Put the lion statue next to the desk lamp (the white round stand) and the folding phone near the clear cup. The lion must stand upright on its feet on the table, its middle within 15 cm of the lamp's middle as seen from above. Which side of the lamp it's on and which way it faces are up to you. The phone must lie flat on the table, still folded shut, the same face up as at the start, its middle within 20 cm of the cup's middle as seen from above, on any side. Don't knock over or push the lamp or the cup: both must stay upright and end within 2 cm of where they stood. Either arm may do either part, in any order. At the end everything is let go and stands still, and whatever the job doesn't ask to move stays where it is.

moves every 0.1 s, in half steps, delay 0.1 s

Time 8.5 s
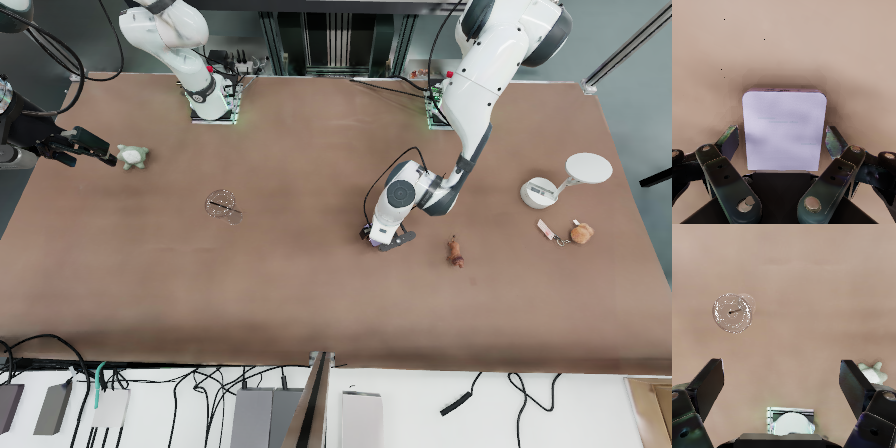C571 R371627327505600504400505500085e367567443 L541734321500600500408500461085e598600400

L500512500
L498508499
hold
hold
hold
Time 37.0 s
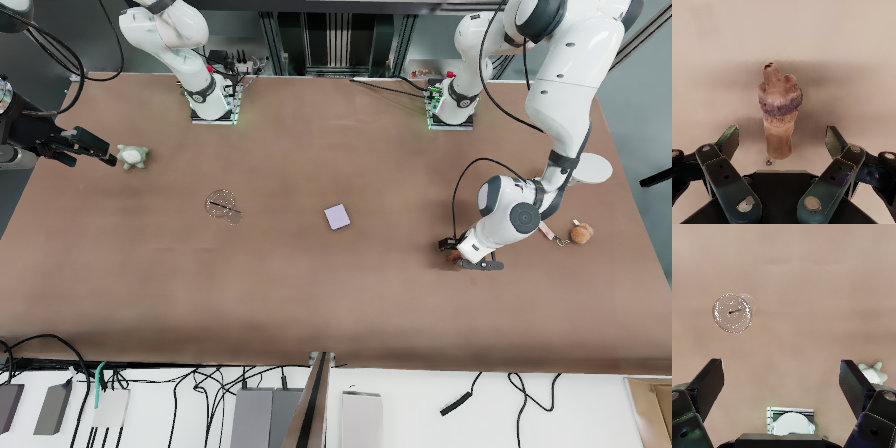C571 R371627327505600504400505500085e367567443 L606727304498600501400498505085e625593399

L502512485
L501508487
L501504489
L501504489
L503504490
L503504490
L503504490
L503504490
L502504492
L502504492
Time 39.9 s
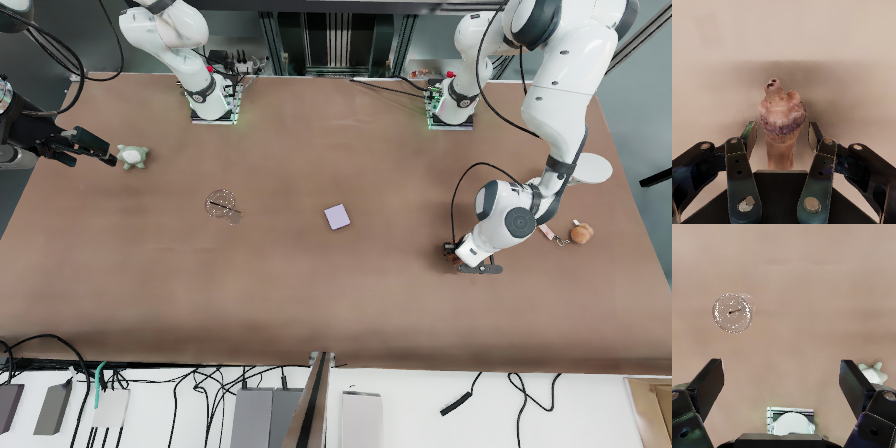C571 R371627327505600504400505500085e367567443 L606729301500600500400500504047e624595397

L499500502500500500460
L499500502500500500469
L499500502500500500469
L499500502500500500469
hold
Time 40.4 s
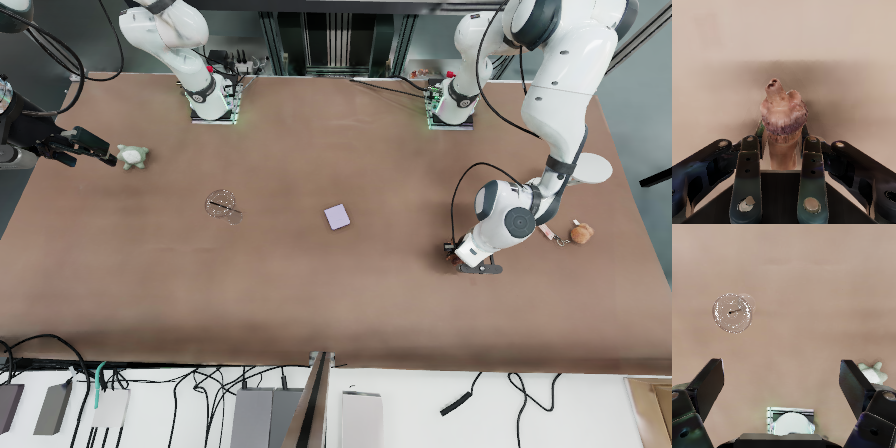C571 R371627327505600504400505500085e367567443 L606729301500600500400500504031e624594398

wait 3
L499484502
L499470502
L499450502
L501430503
L501436505
L502450508
L501468510
L500482512
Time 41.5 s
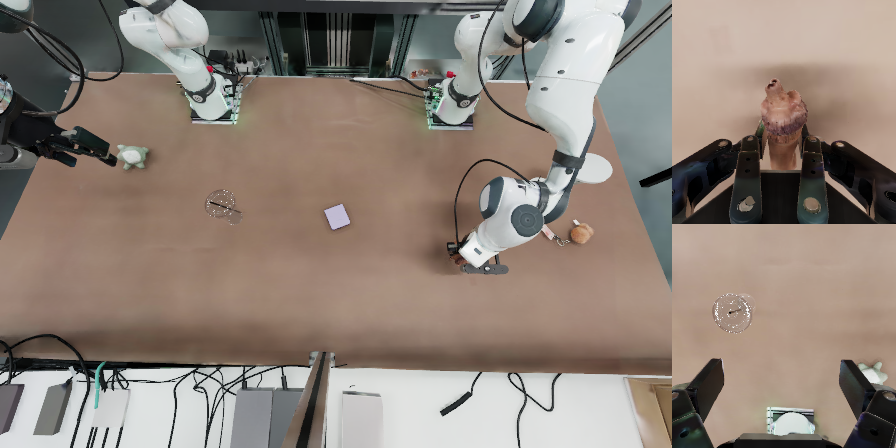C571 R371627327505600504400505500085e367567443 L606722300501600500400501504031e624592399

L499486513
L499488513
L499486513
L498486512
L499486513
L499486513
L500486512
L500486512
L500486512
L500486512
L514476529501502503490
L529464546501506503490
L557462578501510503490
L583464605501516503490
L604472628500522504490
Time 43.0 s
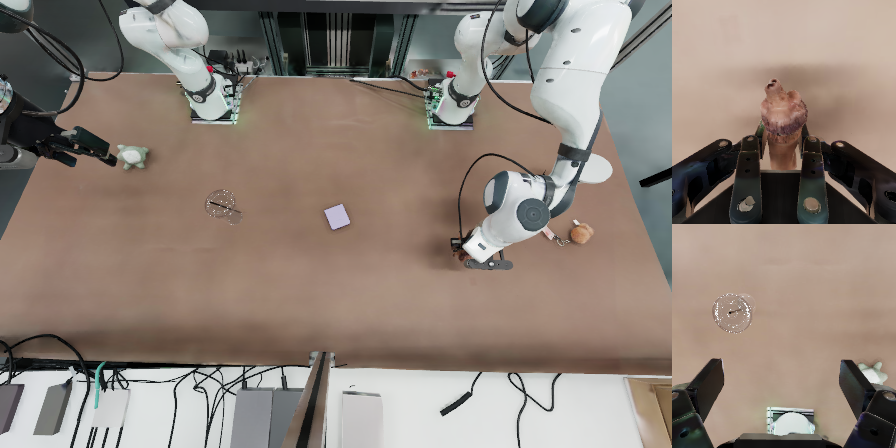C571 R371627327505600504400505500085e367567443 L610719305502600501400502505031e625588403

L612478640497524505490
L610484646497526505490
L603486646497526505490
L595488637496526507490
L590490625496526507490
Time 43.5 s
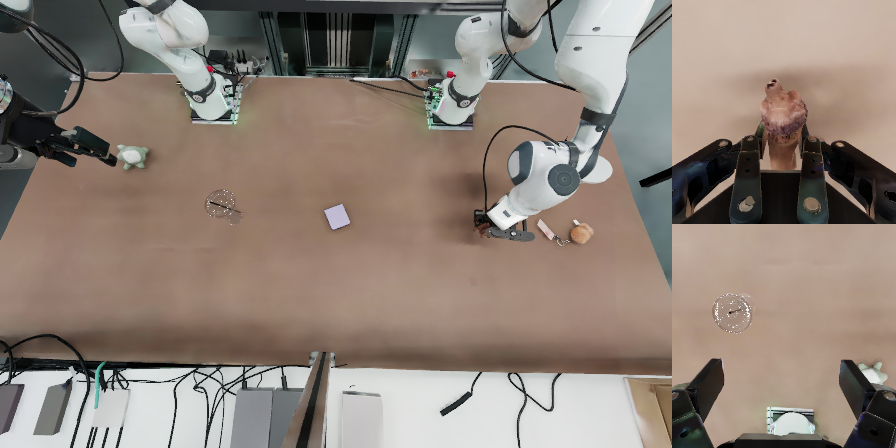C571 R371627327505600504400505500085e367567443 L634718330502600503402502520031e632577418

L587496610494524506490
L585500597494522506490
L580508582493518505490
L577512571493516505490
L570518556494514503490
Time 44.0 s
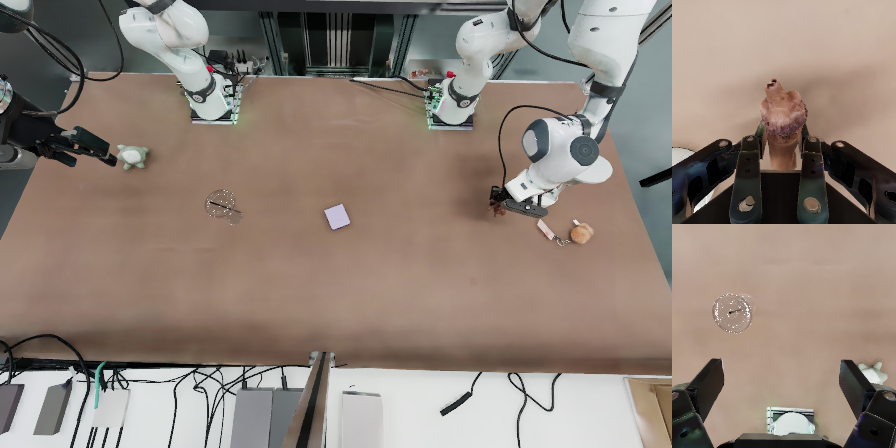C571 R371627327505600504400505500085e367567443 L652720348501600503405500532031e636572427

L566520547495514504490
L558522531495512504490
L553524521494510503490
L544526511494506503490
L538530506494504503490
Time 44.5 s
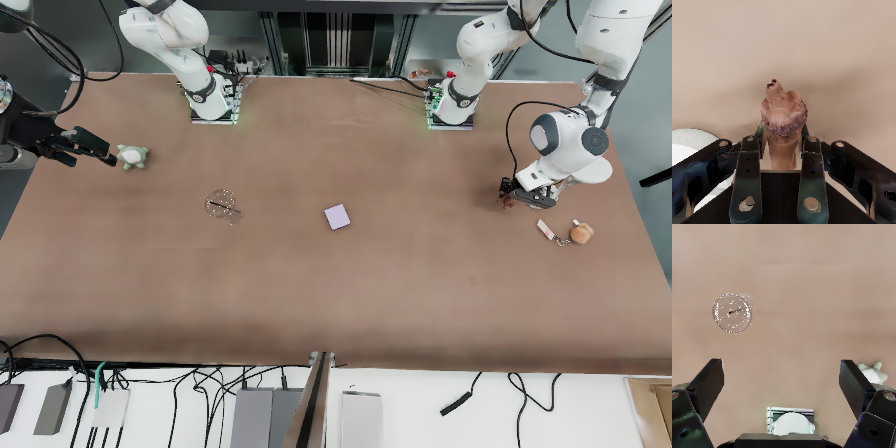C571 R371627327505600504400505500085e367567443 L662724355501600502407500536031e639572429

L531530502495504504490
L526528499495504504490
L516522496495504504490
L511514493495504504490
L508508491496504502490
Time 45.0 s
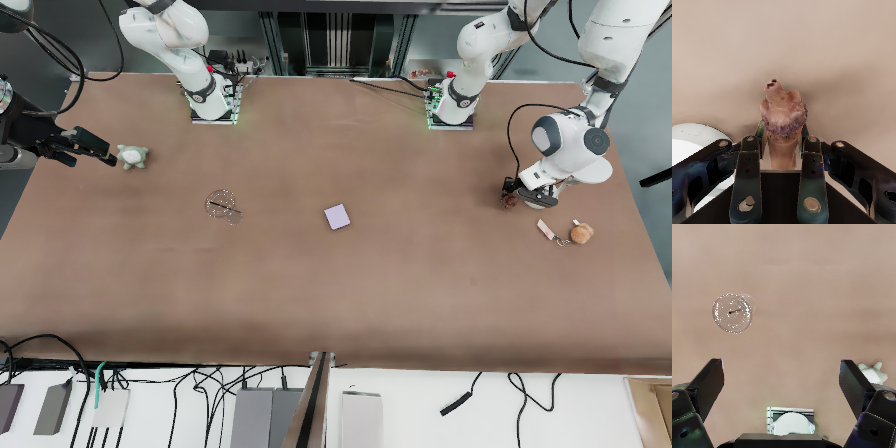C571 R371627327505600504400505500085e367567443 L667727357501600502407500536031e641573427

L506506490496502502490
L507506488496502502490
L507506488496502502490
L507506488496502502490
L507506488496502502490
L507506488496502502490
L506506490496504502490
L505506491
L503504495
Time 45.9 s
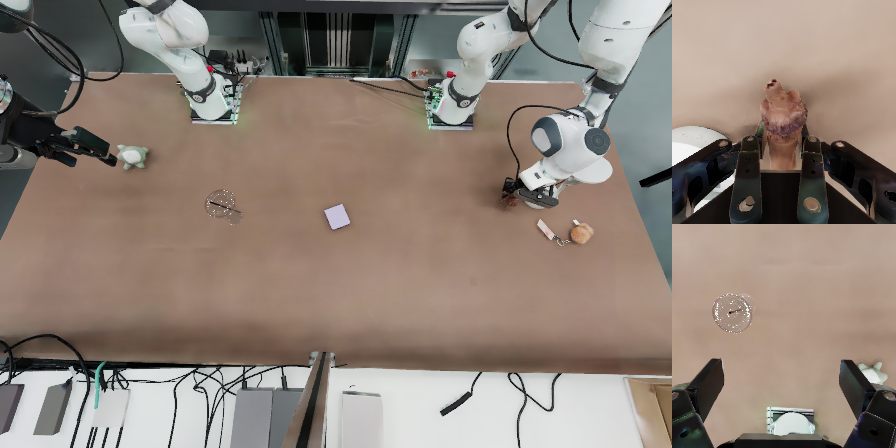C571 R371627327505600504400505500085e367567443 L667728356500600501407500537031e641573426

L502502497
L500500496
L502500497
hold
hold
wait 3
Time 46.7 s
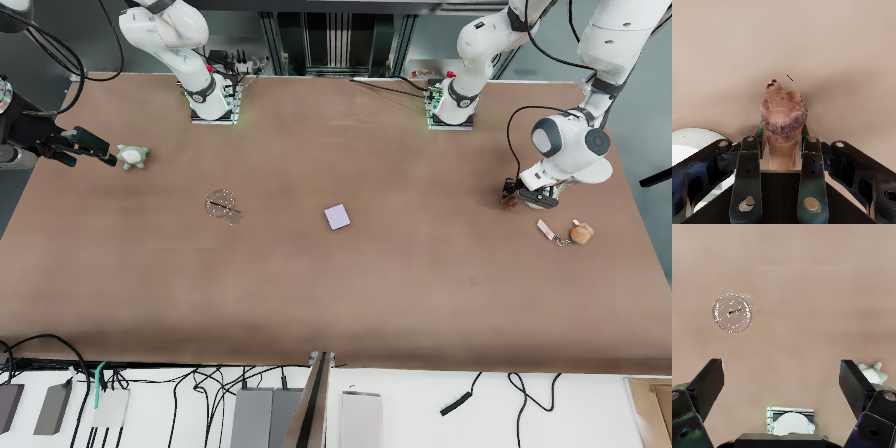C571 R371627327505600504400505500085e367567443 L668728356500600501407500538031e642574425

hold
hold
hold
hold
R522514501 L497500498500500500540
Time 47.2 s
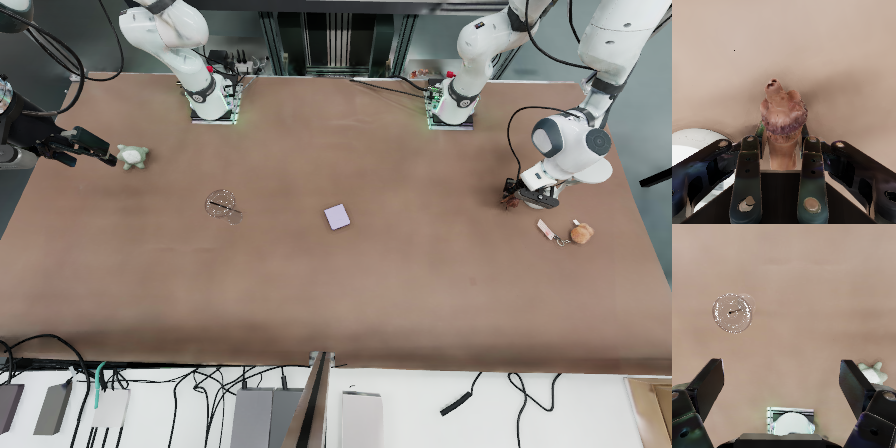C571 R371627327505600504400505500085e367567443 L668728355500600501408500538031e642574425

R544528504500498500500 L497500498500500500540
R579550506500496500500 L497474498500500500540
R607570506499494502500 L497448501500500500540
R629586509497492501500 L486408508500498500533
R638594512497492501500 L474372522502500501522
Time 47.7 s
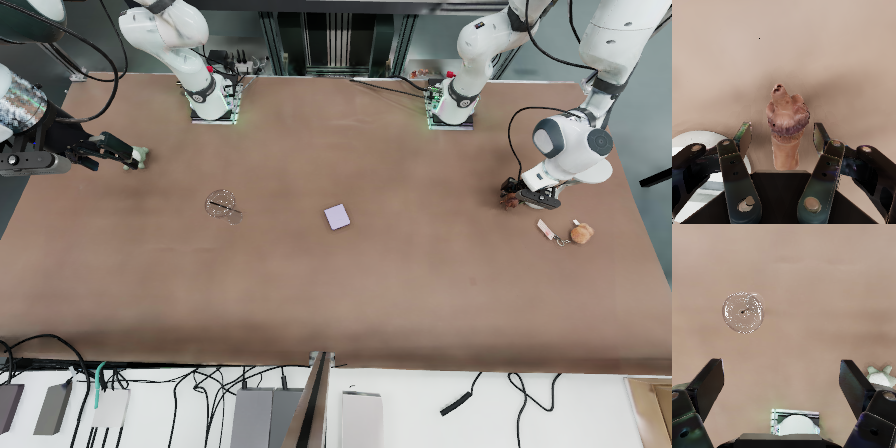C571 R385634328504600504400504496085e369568443 L668726354500600500407500538075e640572429

R640596513497492501500 L455356539500500500510
R638596512497490501500 L438354552
R636596511496490502500 L428378565
R636596508496490502500 L422404573
R634596507496490502500 L430434571
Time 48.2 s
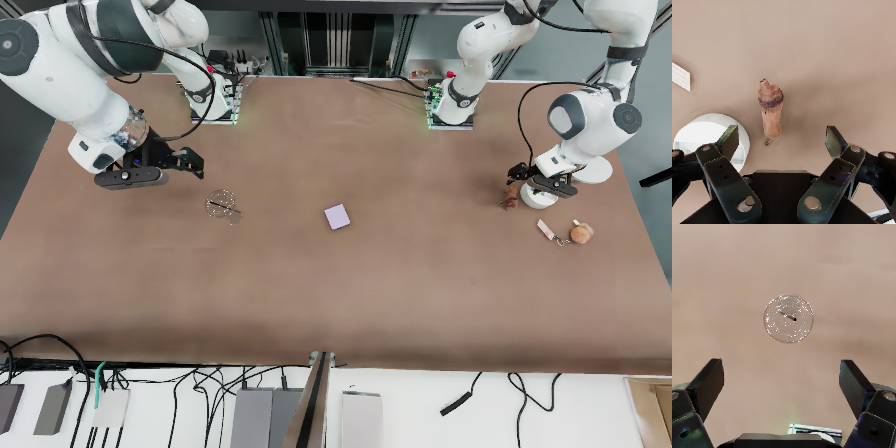C571 R410650330504600504401504489085e373568441 L662705355499600500408499540085e634567444

R633596505498488503500 L438452564501494498500
R631596504497488505500 L458470550501494498500
R631596501494488506500 L472482537501492498500
R633596497494488506500 L483488530501492498500
R635594497494486506500 L485492526503492499500
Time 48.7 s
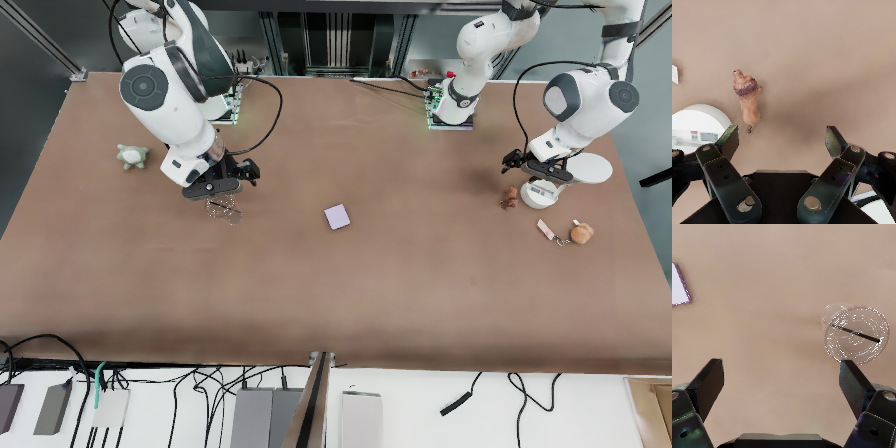C571 R437667333504600504402504482085e380572434 L654698361499600499409500541085e628565456

R636590495495486504500 L486492524503494499500
R641588491495486504500 L486492524503494499500
R642590489495488504500 L487492523501494498500
R645590488494488503500 L487490523501494498500
R646592486494488503500 L487492523501494498500
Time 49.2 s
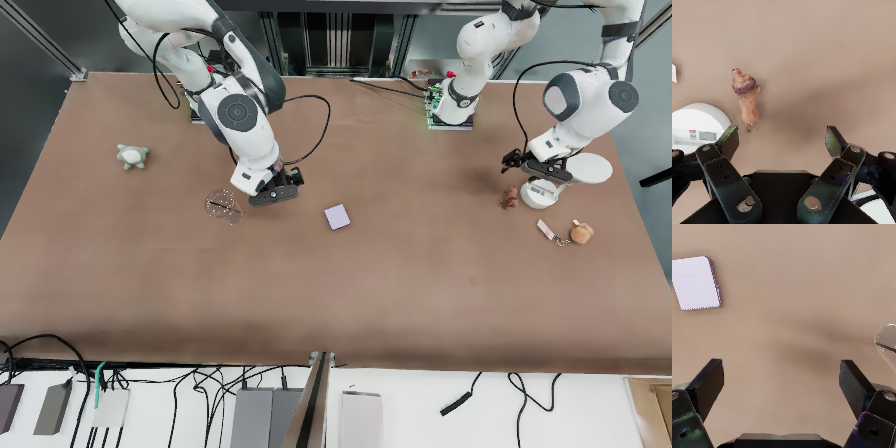C571 R463684337502600503404503473085e390580423 L654699361499600500409499540085e628565456

R648594487495488501500 L487490523501494498500
R641592486495490501500 L487492523501494498500
R635590485495490501500 L487490523501494498500
R618584482495492501500 L487490523501494498500
R607578483495494501500 L487490523501494498500
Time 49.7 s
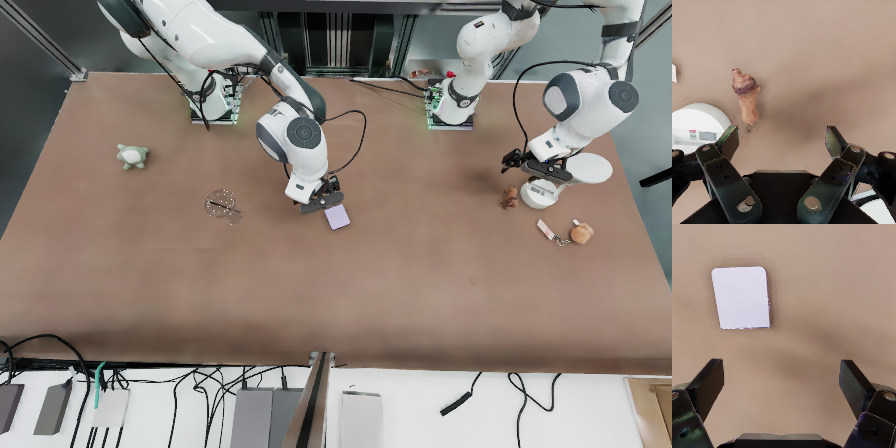C571 R489701339501600502406502465085e404594413 L654699361499600500409499540085e628565456

R583572480495494501500 L487490523501494498500
R564566481496496502500 L487490523501494498500
R539554481495498504500 L488490521
R522546482495498504500 L493492517
R509528484495498504500 L499494511
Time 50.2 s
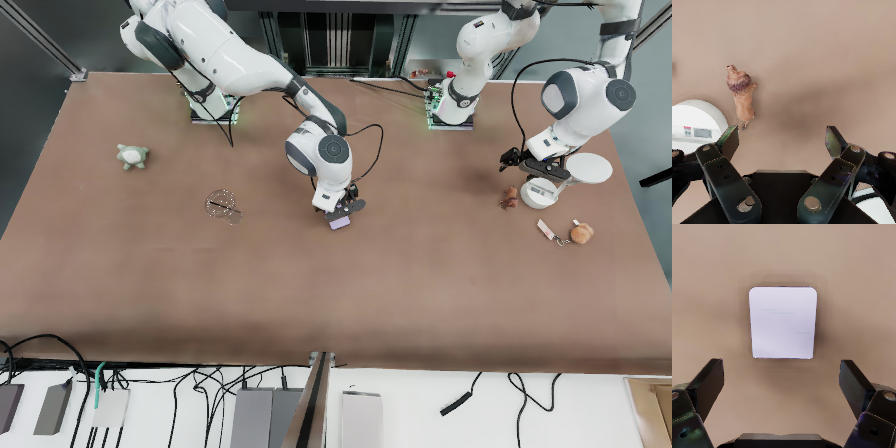C571 R502714338502600502407502462085e413608409 L652698363499600500408499538085e628565458

R503514486495500504500 L503496506
R501502487494500503500 L506500501
R501498489494500503500 L507502499
R500500491495498504500 L505502499
R499500493495498504500 L505502499
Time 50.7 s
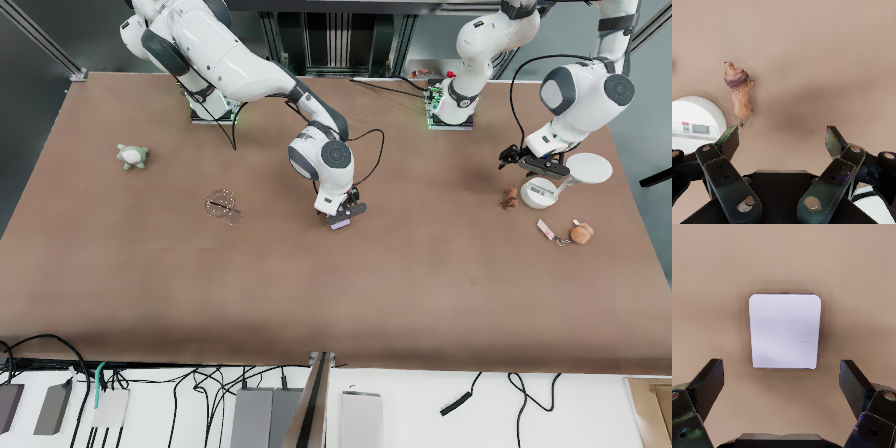C571 R503717337501600502407502462085e414610408 L652697364500600500407500538085e627565460

R499502493495498504500 L505502499
R499502495495498504500 L506502497
R497502494495498504500 L506502497
R497502494495498504500 L506502497
R497502494495498504500 L505502499
R497502494495498504500 L505502499
R497502494495498504500 L504502498
R500502496 L504502498
L504502498
L504502498
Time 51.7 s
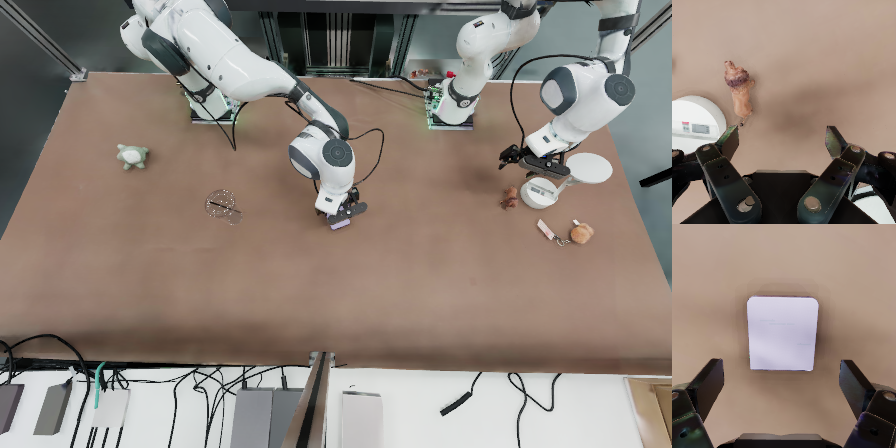C571 R503717337500600500408500461085e415611408 L652697364499600500407500538085e627565461

L505502499
L505502499
L504502498
L504502498
L504502498
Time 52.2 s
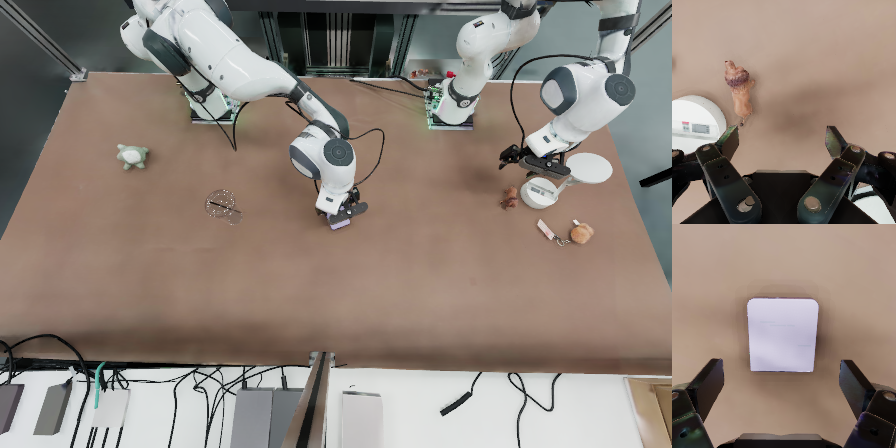C571 R503717336500600500408500461085e415611408 L652697364499600500407500538085e627565461

L504502498
L504502498
L504502498
L504502498
R497528501 L504502498
R500552500 L504502498
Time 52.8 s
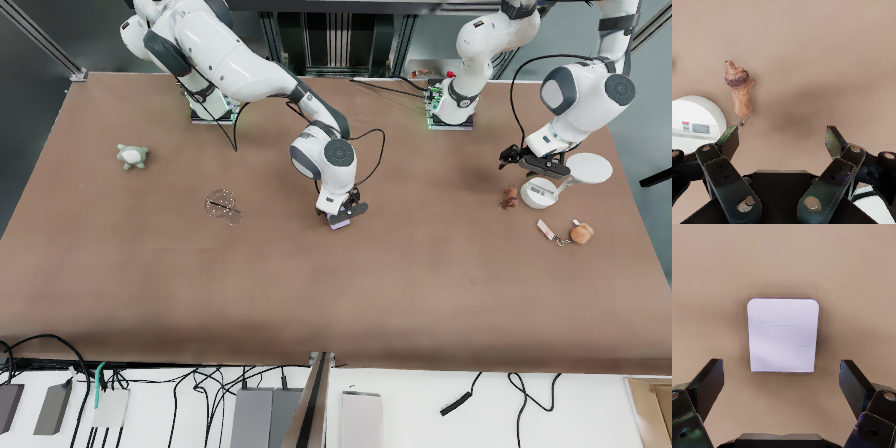C571 R503717336500600500408500461085e415612408 L652697364500600500407500538085e627565461

R500554500 L504502498
R504560498499502497500 L502502497
R507554495 L502502497
R508546493 L500502496
R508538493 L500502496
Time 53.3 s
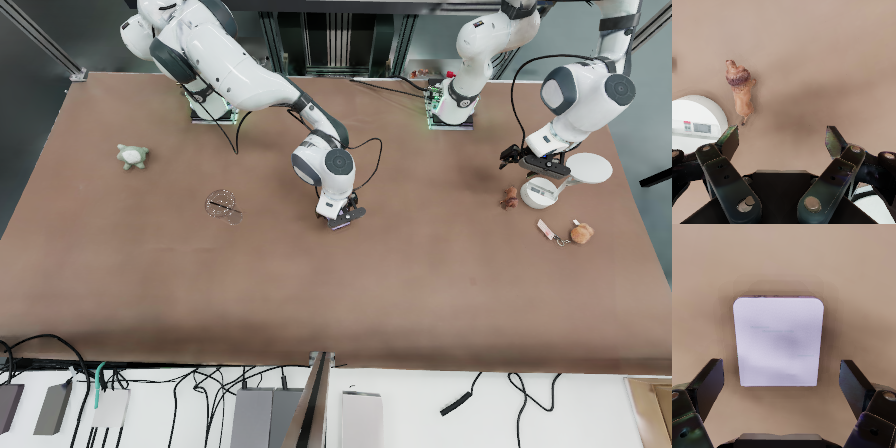C571 R502728337498600501407499462085e416616407 L653697365500600500408500538085e627565460

R510532494 L500502496
R510520494 L500502496
R508516493 L499502497
R508514493
R508514493
